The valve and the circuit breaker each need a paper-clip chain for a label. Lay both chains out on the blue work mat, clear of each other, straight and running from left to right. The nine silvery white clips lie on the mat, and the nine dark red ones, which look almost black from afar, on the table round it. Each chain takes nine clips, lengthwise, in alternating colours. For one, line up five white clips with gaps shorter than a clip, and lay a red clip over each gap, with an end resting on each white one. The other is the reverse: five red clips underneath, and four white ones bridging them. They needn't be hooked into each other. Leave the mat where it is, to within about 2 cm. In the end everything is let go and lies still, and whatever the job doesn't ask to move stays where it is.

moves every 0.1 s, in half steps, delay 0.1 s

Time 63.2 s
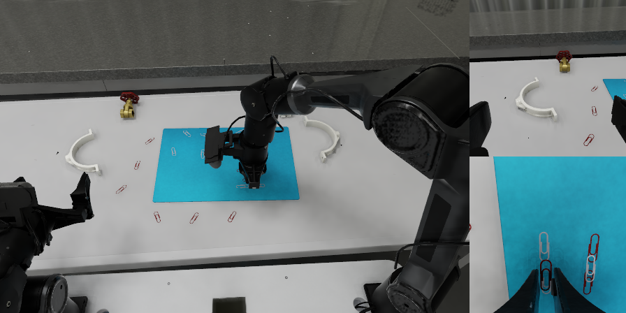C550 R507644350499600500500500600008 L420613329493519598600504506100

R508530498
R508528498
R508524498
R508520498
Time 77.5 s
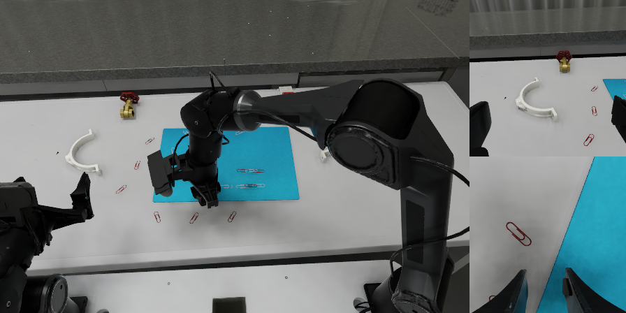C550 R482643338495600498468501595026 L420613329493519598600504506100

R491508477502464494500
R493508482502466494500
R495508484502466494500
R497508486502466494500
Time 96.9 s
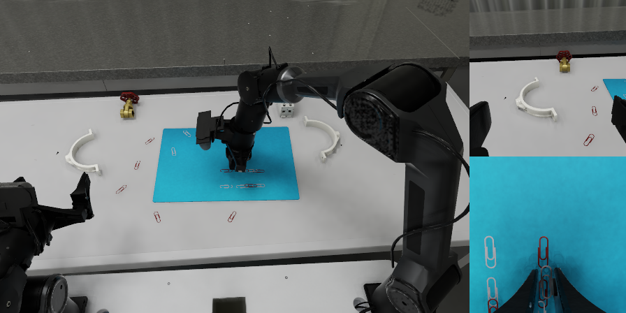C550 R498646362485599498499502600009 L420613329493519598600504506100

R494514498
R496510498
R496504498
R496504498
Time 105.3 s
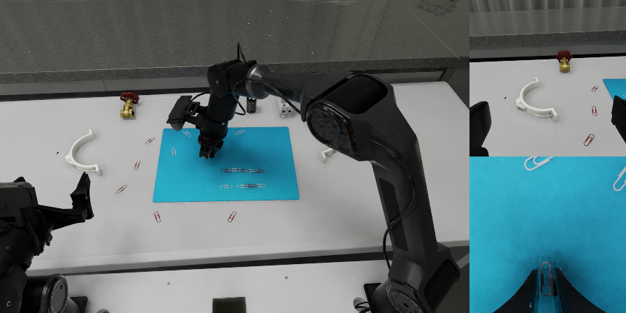C550 R483646370484599502523501597009 L420613329493519598600504506100

R496482432502480504492
R496486430500480504492
R494486439500482504492
R495490452500482504492
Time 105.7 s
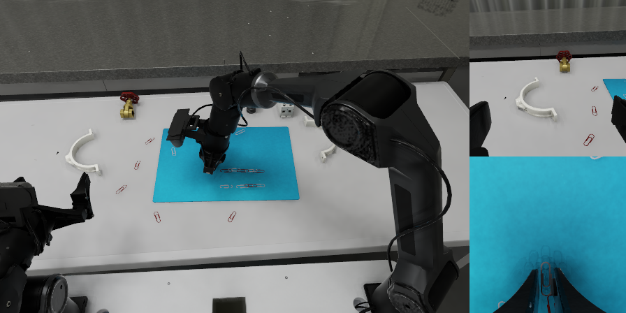C550 R484645360482598501513501599009 L420613329493519598600504506100

R494492460500484504492
R494494464500484504492
R494492468500486504492
R494492472498488504492
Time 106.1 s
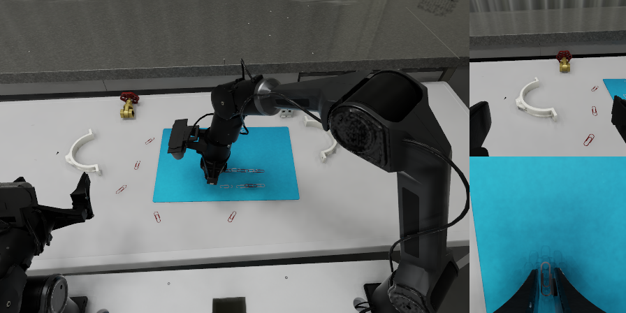C550 R484646354481598500504501600009 L420613329493519598600504506100

R493492478498490502492
R495496480498494502492
R495498480
R495500480
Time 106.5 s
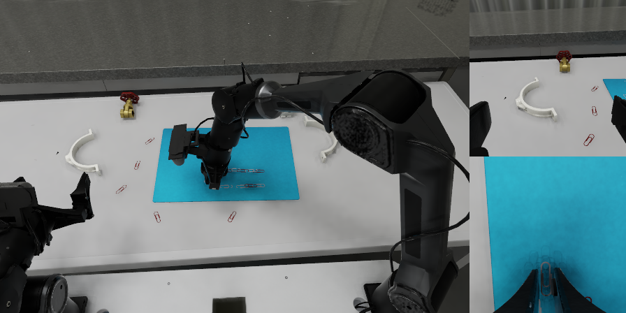C550 R484647352481598499500501600009 L420613329493519598600504506100

R493496484
R493492488
R493490490
R495490490
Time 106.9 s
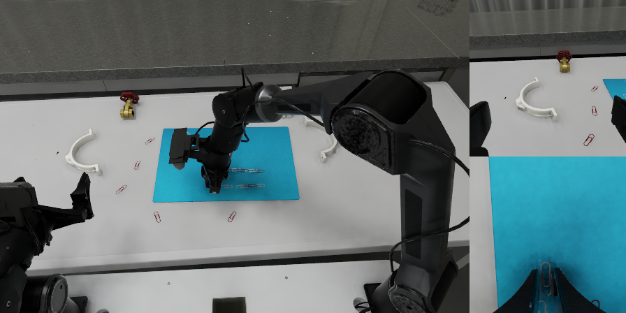C550 R484648351481598499500501600009 L420613329493519598600504506100

R495490490
R496492492
R498494494
R500498494
R502498496
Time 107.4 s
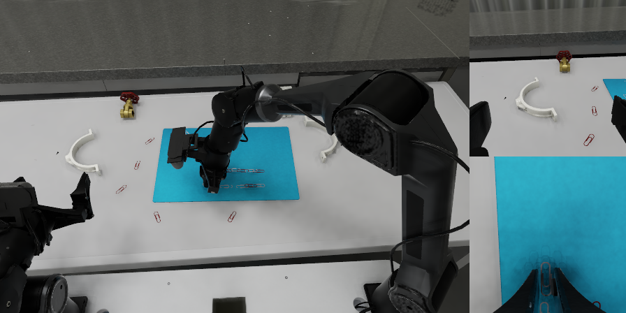C550 R484647350479598499500501600009 L420613329493519598600504506100

hold
hold
hold
hold
hold
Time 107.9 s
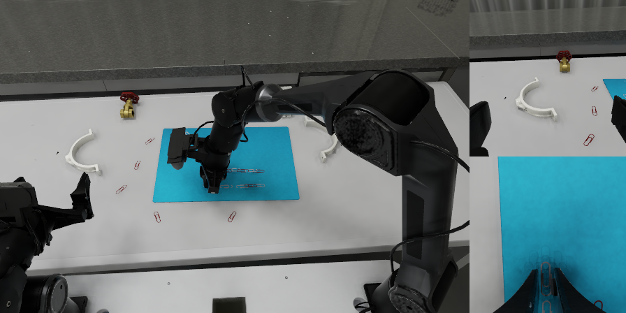C550 R484647350480598498499502600009 L420613329493519598600504506100

R500508502
R500518502
R502518502
R502516502
R502514502
R500514502
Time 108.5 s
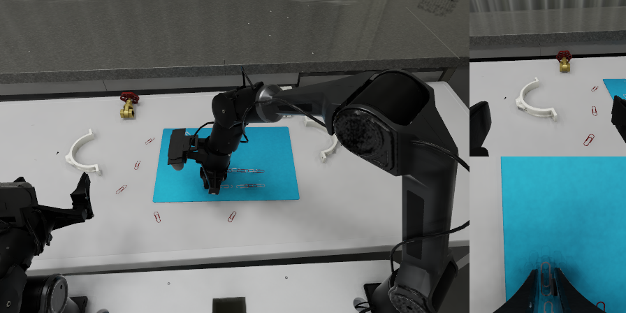C550 R484647349480598498499502600009 L420613329493519598600504506100

R500514502
R500514504
R502512502500500500514
R502508500500500500508
R500504500
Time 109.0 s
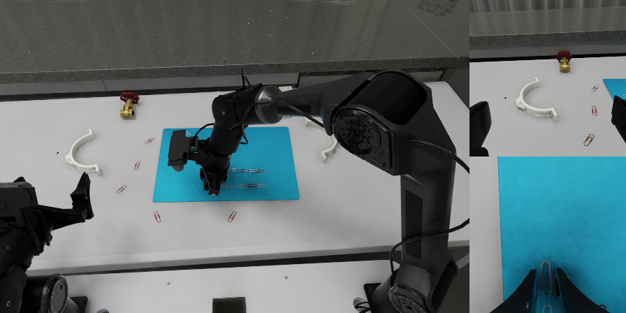C550 R484648349479598498499502600015 L420613329493519598600504506100

hold
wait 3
R500484500
R500468500
R477462485498514498510
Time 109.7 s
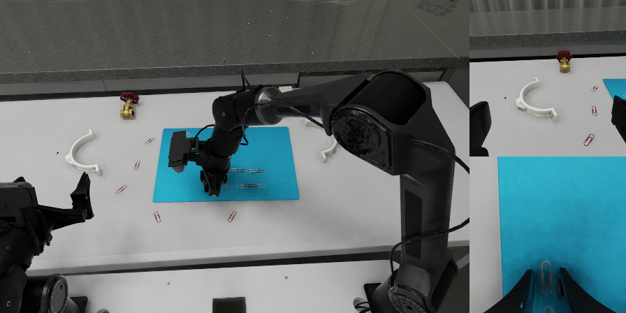C550 R484649349479598498499502600017 L420613329493519598600504506100

R452456469496526496510
R450460465496528496505
R446468459494534494500
R444480459495540492500
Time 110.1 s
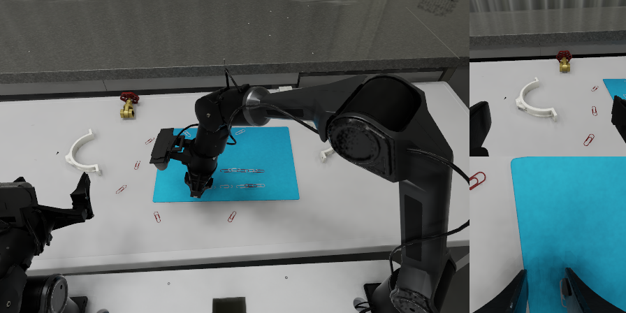C550 R477644345481598498511504599026 L420613329493519598600504506100

R461486476496532494500
R462492474496534494500
R460494473496538492500
R454496473496548492500
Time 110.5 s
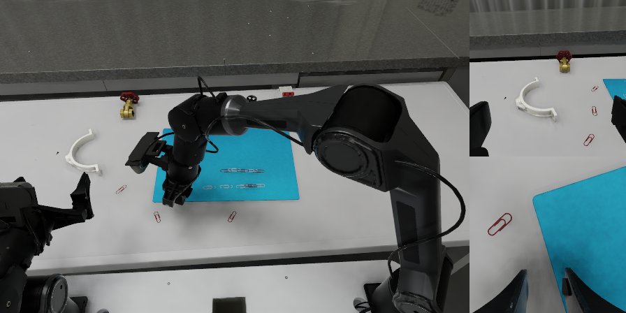C550 R469643339484599498530507595026 L420613329493519598600504506100

R458496471496546492500
R473494482498534494500
R481494491500532494500
R482494495502532494500
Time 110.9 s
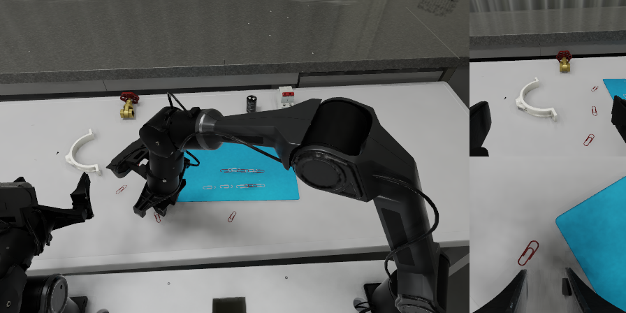C550 R462645333488599498551508586026 L420613329493519598600504506100

R484494497502530496500
R486494497502530496500
R490492499502530494500
R490492501504532494500
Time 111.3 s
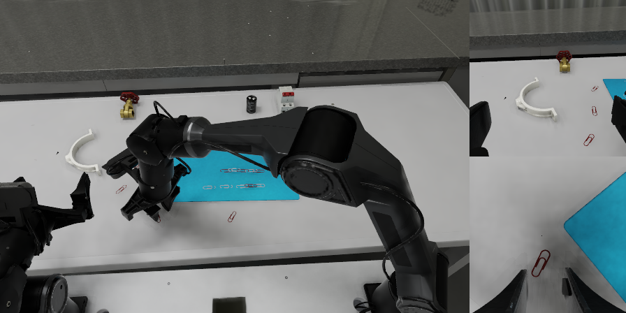C550 R459646331490600498565508575026 L420613329493519598600504506100

R494494502504538494500
R496494504504544494500
R500494506504548492500
R501490510504548492500
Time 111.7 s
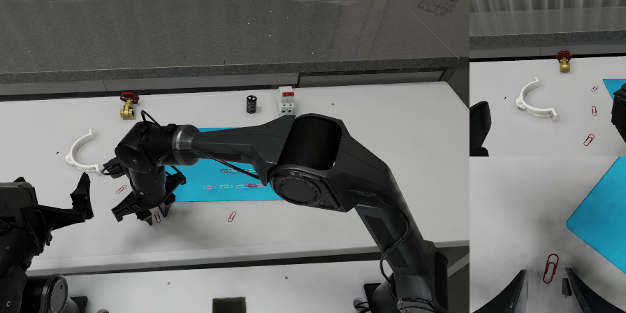C550 R457648330494600499580506559026 L420613329493519598600504506100

R503486510506532494500
R505484512506516496500
R505482512508504498500
R505480512508502498500
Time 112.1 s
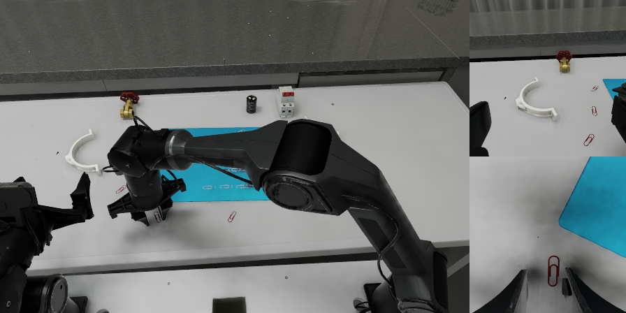C550 R456649330496600500589504544026 L420613329493519598600504506100

R505482512508500498500
R507482512508500498500
R505482510506500498500
R502484506
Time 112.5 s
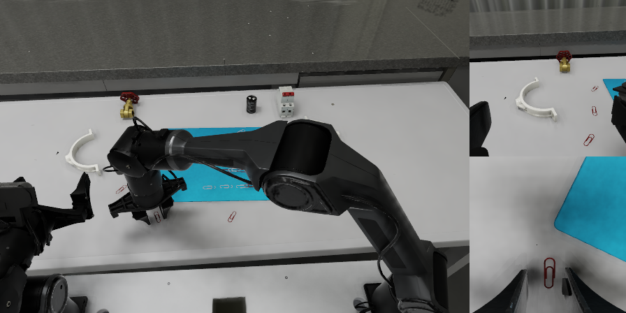C550 R457649331497600502590502544026 L420613329493519598600504506100

R500486504
R498488502
R498494502
hold
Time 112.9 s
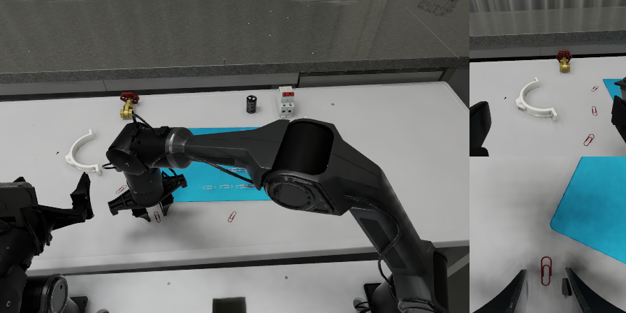C550 R457647331497600503590501544026 L420613329493519598600504506100

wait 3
R504514496
R506528494
R508538495
R502542498
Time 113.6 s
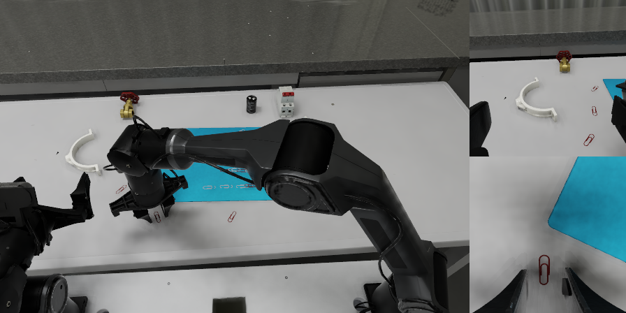C550 R458648331498600503590501544026 L420613329493519598600504506100

R498536500
R500532500
R502532498500498498492
R504532498498498498492
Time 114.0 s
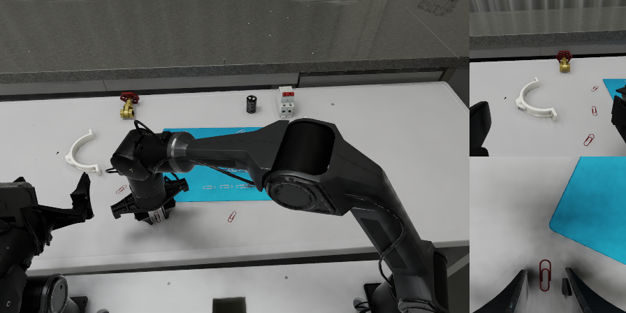C550 R457650331496600504590502544024 L420613329493519598600504506100

R504532496498498498486
R504532496498500498488
R504532496498500498491
R504532496496500496493
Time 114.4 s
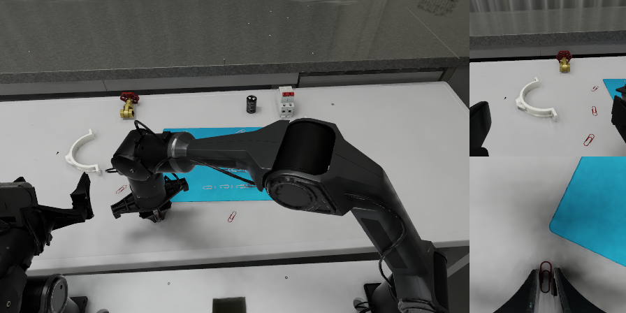C550 R457650331496600504590502544008 L420613329493519598600504506100

R504532494496500496495
R504530496498500496495
R504494496
R504460496
R531458510498488496492
R552456527498476498492
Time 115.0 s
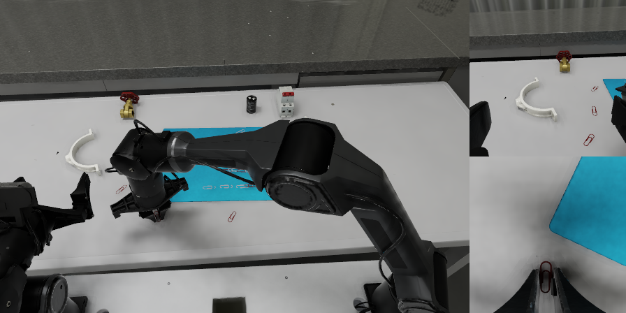C550 R458649331497600504589501545008 L420613329493519598600504506100

R560462536500470500492
R565470546500466502492
R565476548500462502492
R548482535500468502492
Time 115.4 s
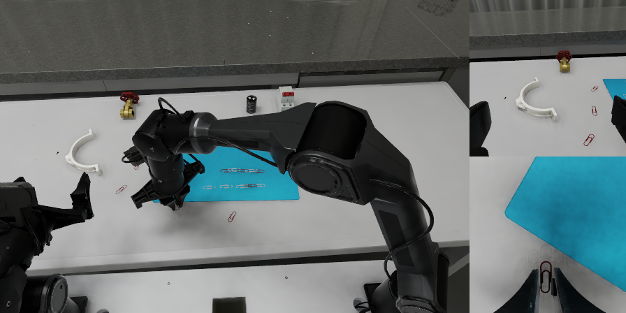C550 R468645336499600502581500559008 L420613329493519598600504506100

R548486533500466504492
R552488535500460504492
R554492535500454504492
R548494535500454502492
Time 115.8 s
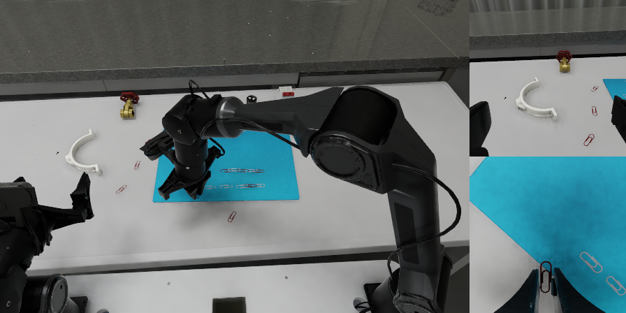C550 R478644342498600501566500575008 L420613329493519598600504506100

R529496522500466504492
R523498515500468504492
R519498513500468504492
R517498513500470504492
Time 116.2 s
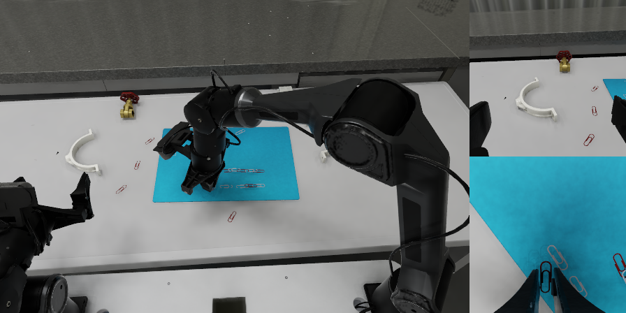C550 R484644346498600501549500587008 L420613329493519598600504506100

R515500513500472504492
R511500509498472504492
R509500509498472504492
R506498504498480504492
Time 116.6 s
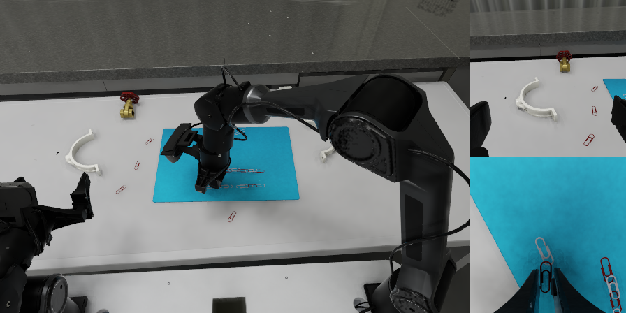C550 R487645348498600501535500594008 L420613329493519598600504506100

R506502504498474504492
R504506502498464502492
R502506502500456502492
R500506500498454502492
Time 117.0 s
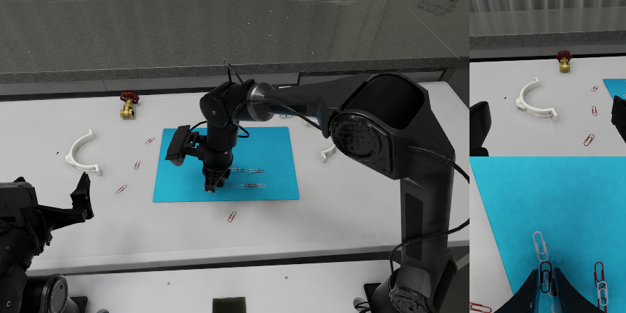C550 R489645350497600500516500599008 L420613329493519598600504506100

R498506498498470502492
R498506496496486502492
R496506496494496502492
R496506496494500502492
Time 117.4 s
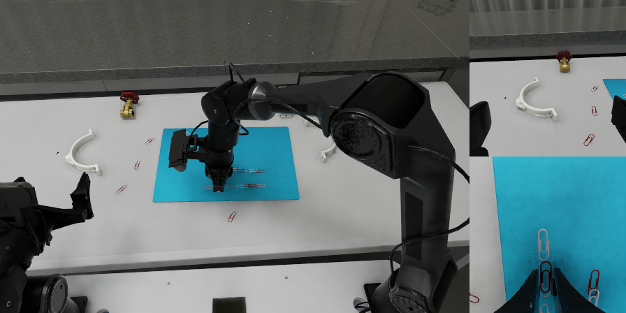C550 R489645350497600501499499600008 L420613329493519598600504506100

R498506496494500502492
R498504498494502502492
R498504498
hold
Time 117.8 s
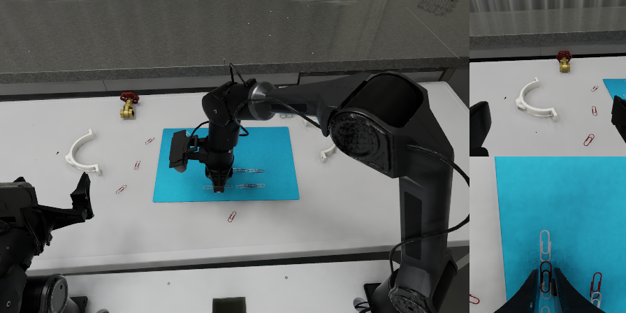C550 R489646350496600500498500600008 L420613329493519598600504506100

hold
hold
hold
hold
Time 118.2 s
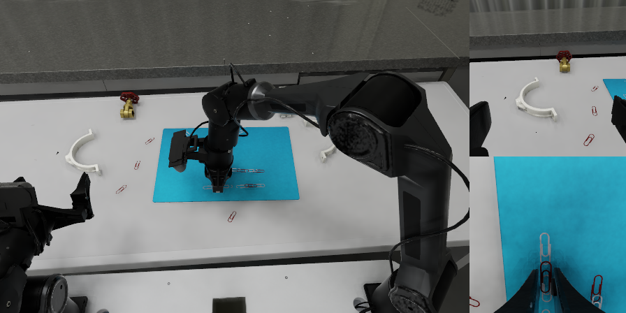C550 R489646350495600499499501600008 L420613329493519598600504506100

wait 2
R500504498
R498510496
R496516494
R498514494
R498510494
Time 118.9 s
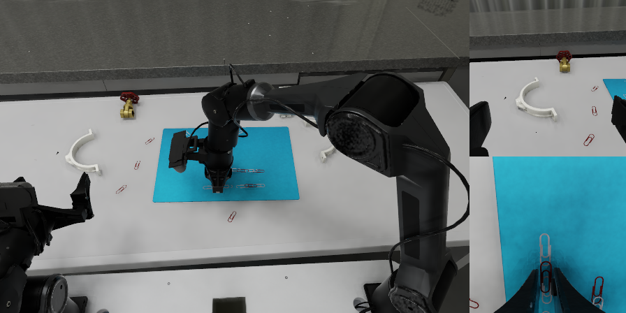C550 R489647350496600498499502600008 L420613329493519598600504506100

R498508496
R500506496
R500506496
R498506496
R498504496
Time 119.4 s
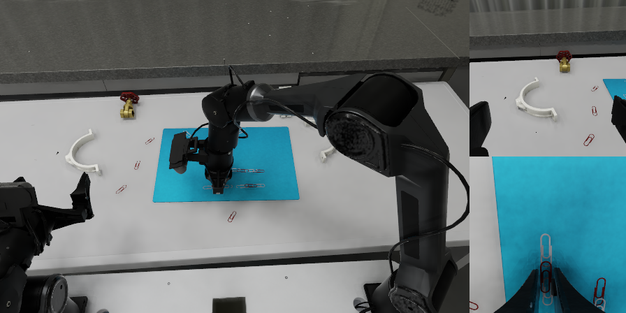C550 R489648349496600498499502600008 L420613329493519598600504506100

hold
hold
hold
hold
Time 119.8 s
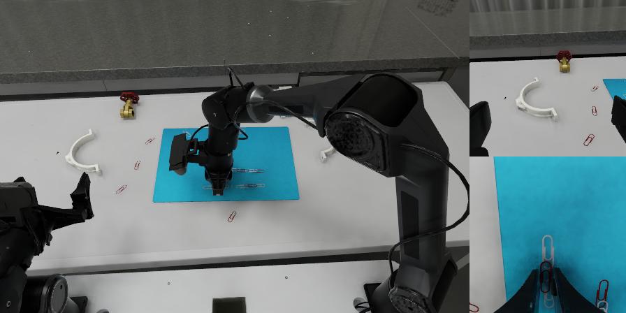C550 R489648349496600498499502600008 L420613329493519598600504506100

hold
R500500500500500500514
R500500500502500500508
R500500500502500500505
hold
R502496502
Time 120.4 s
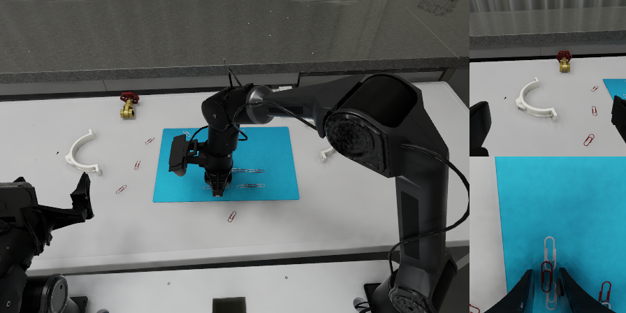C550 R489649349496600498499502600016 L420613329493519598600504506100

R502496502
R502498502
R502482502
R500464502
R509462481502484500510
R518466461502468500510
R525480447502456498506
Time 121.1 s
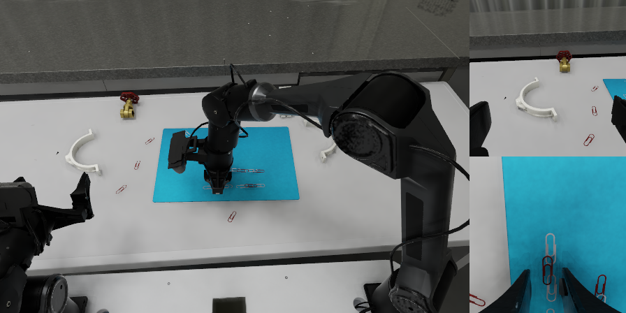C550 R489645348495600499496500600023 L420613329493519598600504506100

R528494444502450494500
R525500447502450494500
R523504453502450496500
R518508461502450496500
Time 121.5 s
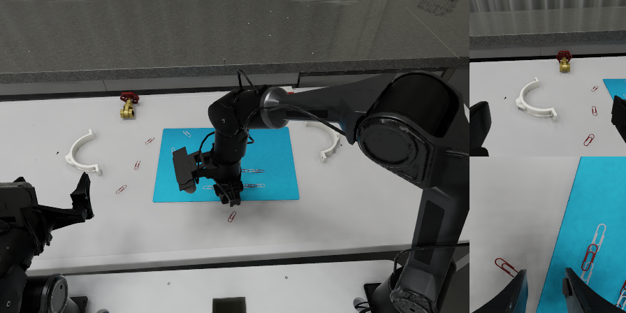C550 R493643339496600498475501597026 L420613329493519598600504506100

R516510469502452496500
R511508481502464496500
R509510485502466498500
R509512487502464498500
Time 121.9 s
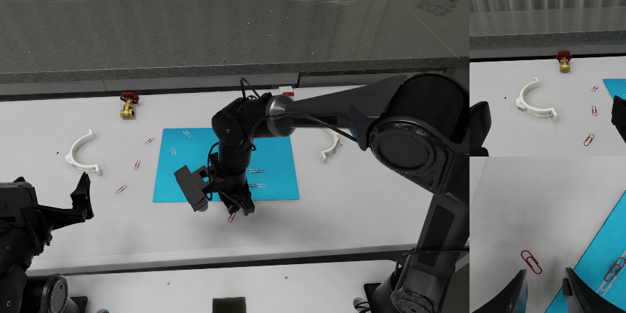C550 R496644334497600499450500587026 L420613329493519598600504506100

R509512487500466496500
R509514487500462496500
R507516488500456494500
R507516490500452494500
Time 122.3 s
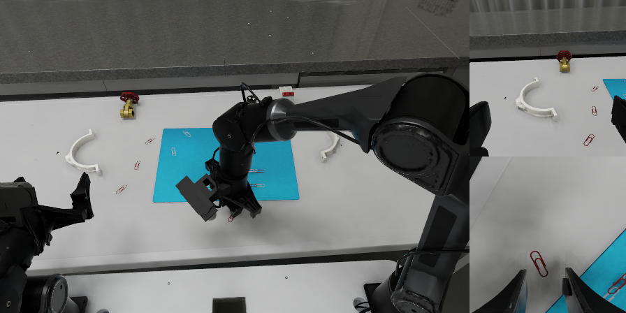C550 R497645332497600499435499576026 L420613329493519598600504506100

R506518492500450494500
R506518494500448492500
R506518496500448492500
R508516496498464492500
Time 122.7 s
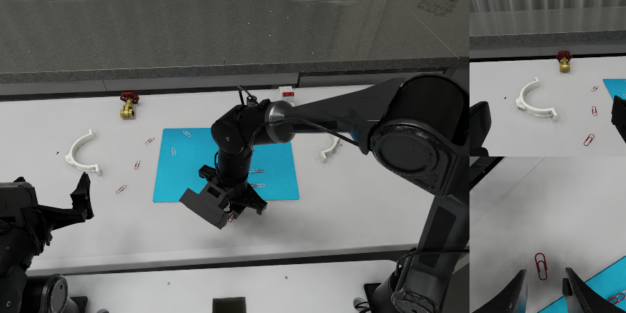C550 R496646331497600500418498557026 L420613329493519598600504506100

R506514498498480494500
R506512498498490494500
R506512498496494494500
R506512498496494494500
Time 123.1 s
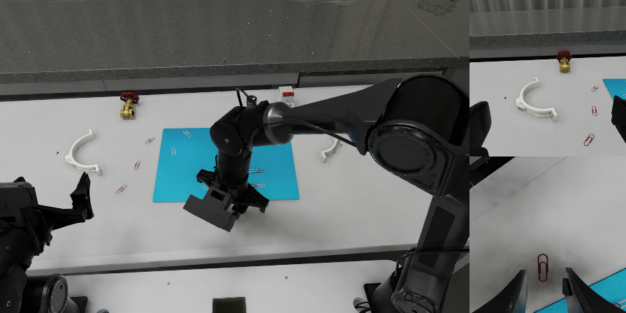C550 R497646331498600500412498548026 L420613329493519598600504506100

R506512498496496494500
R504508500498498494500
R504504500
hold
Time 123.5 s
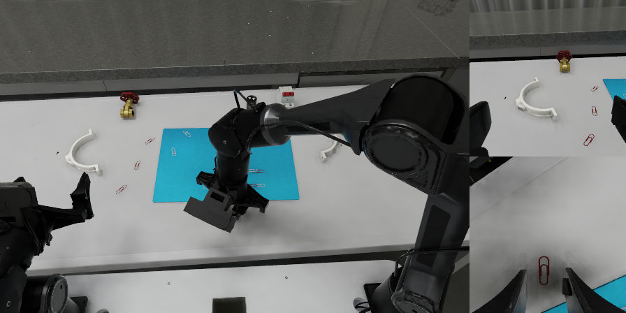C550 R497647331499600500412499547026 L420613329493519598600504506100

R504500496
hold
hold
hold
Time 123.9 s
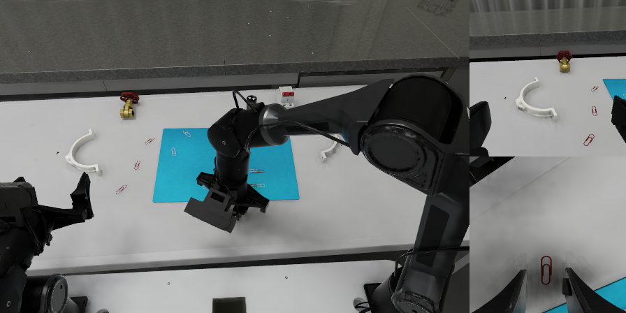C550 R497647331500600499411501546026 L420613329493519598600504506100

hold
R502510502500498502500
R504520502
R504524502
R502528500
R500522502
R500518502
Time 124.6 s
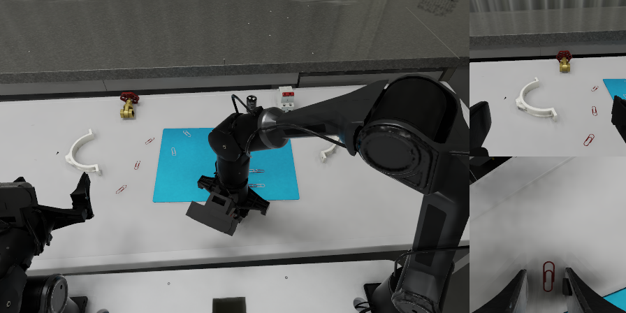C550 R498650331501600499411501545026 L420613329493519598600504506100

R500516502500500502492
R502516502500500500492
R504516500498500500486
R504514500498500500488
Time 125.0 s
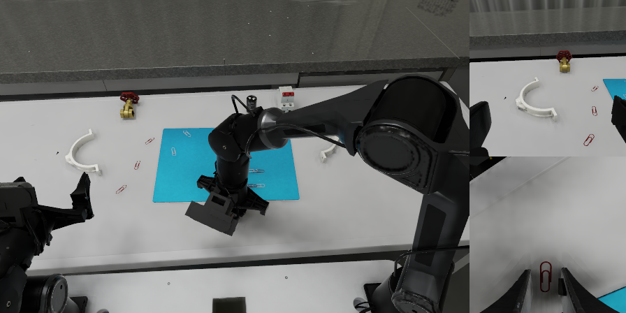C550 R497650331500600500411500545017 L420613329493519598600504506100

R504514498498500500491
R506516498498500498493
R506514498498500498494
R506514498498500498495
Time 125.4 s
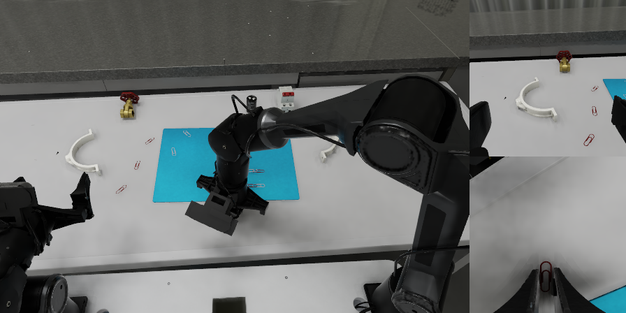C550 R497650332499600500411499545008 L420613329493519598600504506100

R506514498
R504486498
R506460498
R507448516498516500492
R504440538500532502492
R501444554502544504492
R501454556502550504492
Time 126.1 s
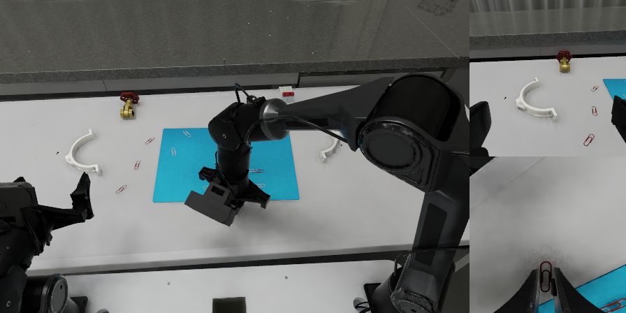C550 R498646334501600498415502552008 L420613329493519598600504506100

R501466552500550502492
R501476550500550502492
R501484544500550502492
R502488538500548502492
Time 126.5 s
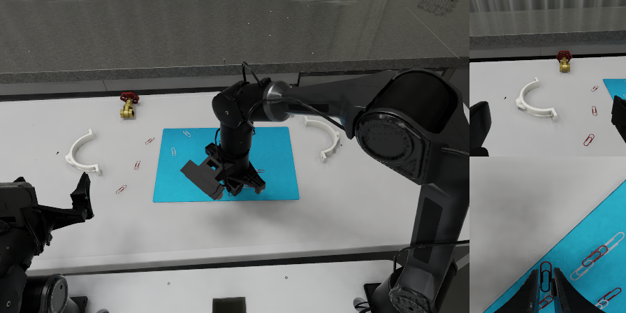C550 R498642343501600498432502573008 L420613329493519598600504506100

R498488528502534502492
R499490522502534502492
R499490520502534502492
R497490520502532504492
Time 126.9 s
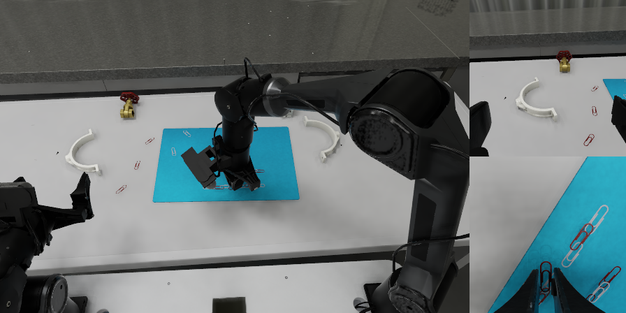C550 R499643346501600497449503586008 L420613329493519598600504506100

R495492522504538504492
R495494522504542504492
R493494520504548504492
R491494517506550504492
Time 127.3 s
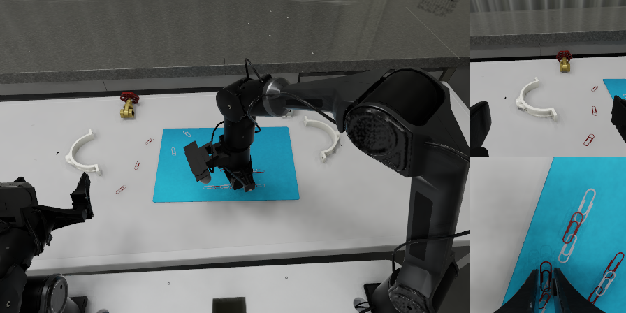C550 R499645347502600496467504594008 L420613329493519598600504506100

R491492515506552506492
R493490514506552506492
R495490510506534504492
R495486510506518504492
